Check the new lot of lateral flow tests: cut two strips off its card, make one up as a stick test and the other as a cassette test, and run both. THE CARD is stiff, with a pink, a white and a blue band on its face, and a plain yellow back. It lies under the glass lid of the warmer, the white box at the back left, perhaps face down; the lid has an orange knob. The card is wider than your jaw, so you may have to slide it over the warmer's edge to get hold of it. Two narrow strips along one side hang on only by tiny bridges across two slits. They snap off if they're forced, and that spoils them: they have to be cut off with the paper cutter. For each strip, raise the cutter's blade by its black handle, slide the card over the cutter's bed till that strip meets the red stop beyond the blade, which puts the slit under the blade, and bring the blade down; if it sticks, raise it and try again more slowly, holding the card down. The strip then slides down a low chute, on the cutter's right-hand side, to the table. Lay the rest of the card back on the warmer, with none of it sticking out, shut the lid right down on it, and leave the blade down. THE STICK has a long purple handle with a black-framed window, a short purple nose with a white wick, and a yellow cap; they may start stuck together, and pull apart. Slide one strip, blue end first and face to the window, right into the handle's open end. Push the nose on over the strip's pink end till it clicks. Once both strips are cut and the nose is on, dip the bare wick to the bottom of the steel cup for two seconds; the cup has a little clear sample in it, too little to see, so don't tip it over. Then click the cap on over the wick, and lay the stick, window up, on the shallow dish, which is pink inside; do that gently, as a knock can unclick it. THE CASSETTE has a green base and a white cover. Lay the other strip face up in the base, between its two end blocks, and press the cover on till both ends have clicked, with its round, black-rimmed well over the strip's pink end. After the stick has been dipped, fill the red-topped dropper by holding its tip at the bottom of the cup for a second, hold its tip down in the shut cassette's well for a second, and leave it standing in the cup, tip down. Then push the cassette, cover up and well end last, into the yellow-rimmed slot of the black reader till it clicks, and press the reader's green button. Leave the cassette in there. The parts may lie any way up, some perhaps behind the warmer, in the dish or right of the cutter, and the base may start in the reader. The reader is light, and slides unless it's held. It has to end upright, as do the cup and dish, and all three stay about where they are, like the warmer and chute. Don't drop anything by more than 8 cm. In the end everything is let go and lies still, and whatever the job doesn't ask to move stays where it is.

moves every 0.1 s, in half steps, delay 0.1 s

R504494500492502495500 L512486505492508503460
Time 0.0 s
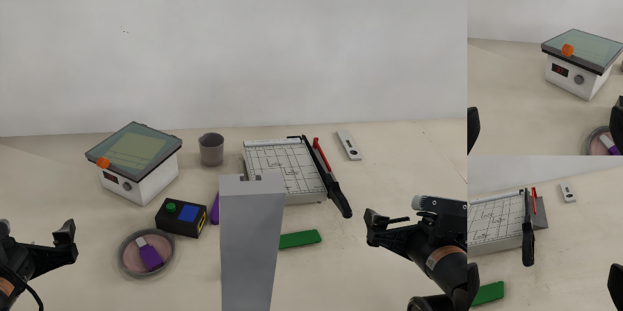C539 R573623358494535593598518499100 L423616346490529595599493512100

R510488501485504489500 L521472510485514507460
R516478505466502481500 L549446531470532515471
R519472510452500474500 L572426549460546520491
R516470520442494473500 L596426569454556524500
R516474526442490473500 L609438582453558526500
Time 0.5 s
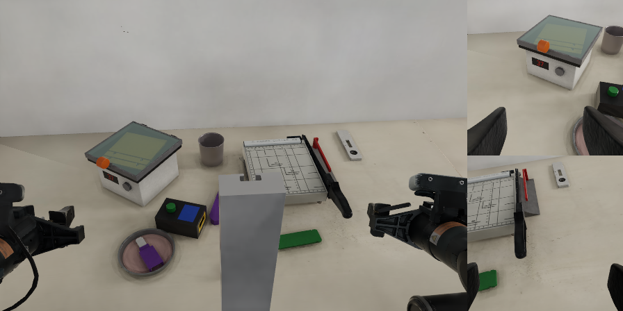C539 R575619359499553585599510496100 L430607351504546589600502494057

R512484521457488482500 L577466557468540519500
R506488525463482493500 L587484558470540519500
R497488532464476499500 L608496566468546521500
R495486532470478499500 L638506577464556523500
R498490526478482500500 L648518576466558523500
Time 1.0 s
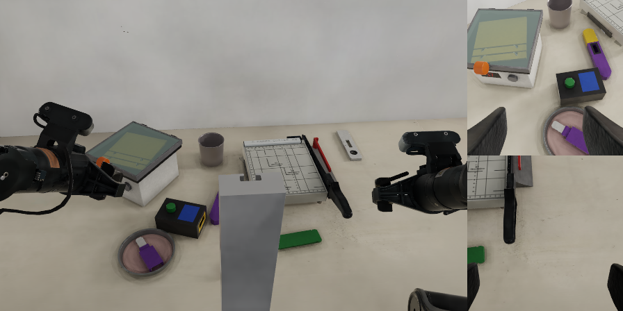C539 R577615365498576565600499504100 L450601365522569569591512460057

R499496512488490501500 L651538560468556523500
R500500504494494499500 L652552550470554523500
L652564534472552522500
L650572524474552522500
L646584507476550520500
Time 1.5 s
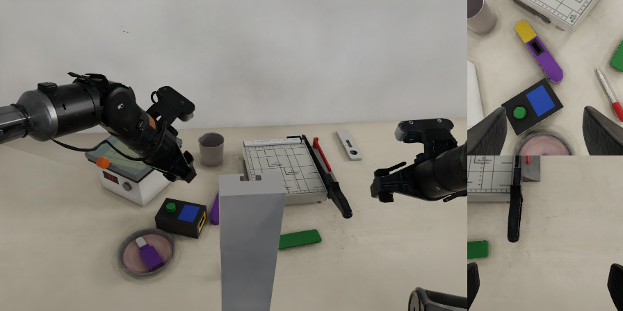C539 R577614367495580559600500509100 L480611378530586541566512426057

L641590497476548520500
L634598484478548518500
L631602476478546518500
L611596468481542514500
L596588464483536513500
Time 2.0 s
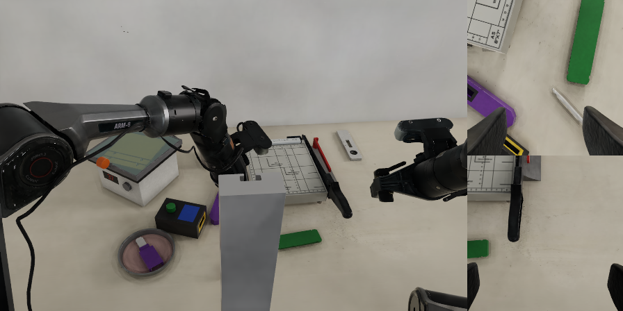C539 R577614367495581559600500510100 L508631377526595517537506407057

L565562470487526509500
L546542476491518505500
L526520484496510502500
L515506491
L509500495
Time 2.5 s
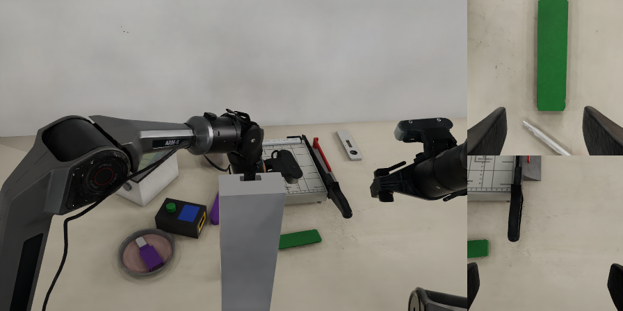C539 R577614367495581559600500510100 L518642373523597507523501403057

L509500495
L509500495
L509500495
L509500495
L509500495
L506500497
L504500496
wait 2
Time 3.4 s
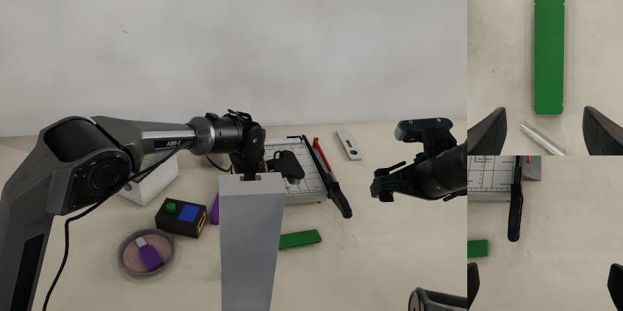C539 R577614367495581559600500510100 L519642372523597506522501402057

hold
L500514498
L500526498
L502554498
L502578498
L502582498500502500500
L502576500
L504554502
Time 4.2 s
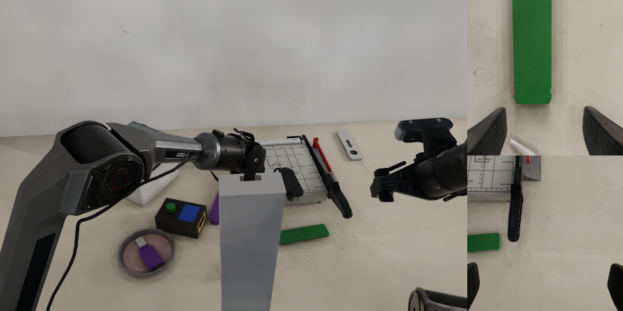C539 R577614367495581559600500510100 L519653371522597504521500402057

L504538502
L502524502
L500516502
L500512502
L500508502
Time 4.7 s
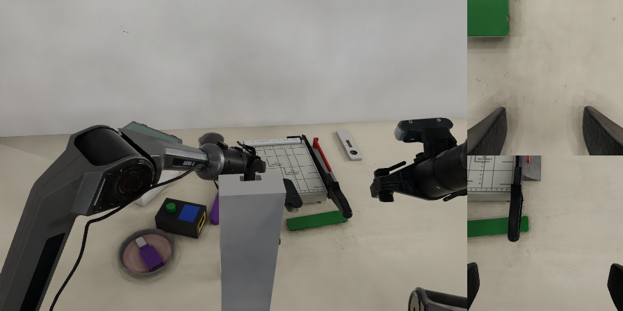C539 R577614367495581559600500510100 L520659372523597504520500402057

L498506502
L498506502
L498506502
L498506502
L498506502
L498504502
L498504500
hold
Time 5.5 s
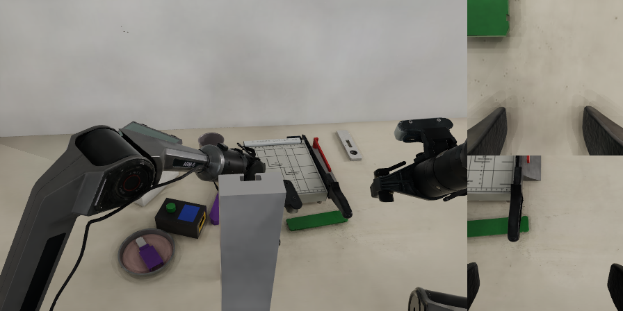C539 R577614367495581559600500510100 L519660372523597505520500402057

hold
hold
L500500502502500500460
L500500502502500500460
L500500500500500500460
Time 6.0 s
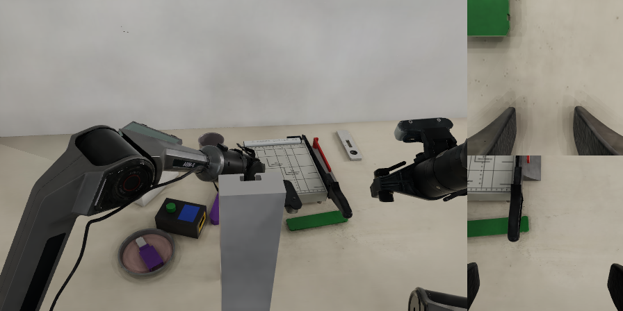C539 R577614367495581559600500510100 L520660372523597505521500402033

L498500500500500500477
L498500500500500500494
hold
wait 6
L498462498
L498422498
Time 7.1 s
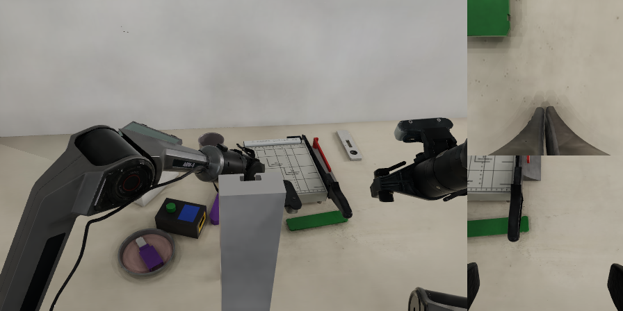C539 R577614367495581559600500510100 L520660372523597505520501402000

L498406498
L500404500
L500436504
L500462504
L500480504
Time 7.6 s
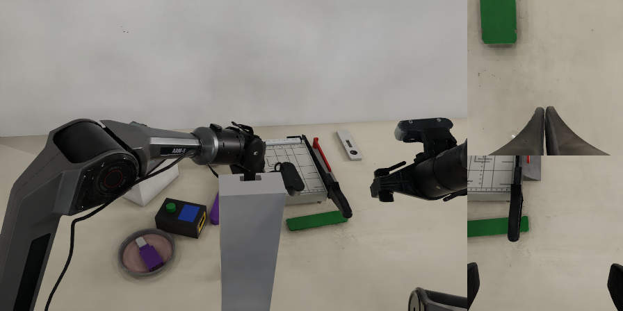C539 R577614367495581559600500510100 L519648371524597504520500402000

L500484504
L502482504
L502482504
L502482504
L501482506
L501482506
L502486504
